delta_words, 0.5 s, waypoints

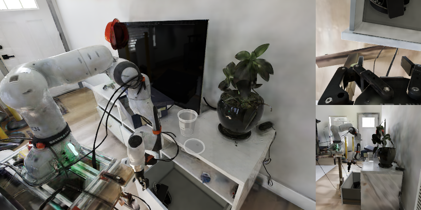R -186 864 527, -8 100 -4, 78 3 -63, 79. Camera 1168, -4 52 85, 100 9 0

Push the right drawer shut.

R left 14 down 38 near 14 tipnear 3 cw 3 close 1
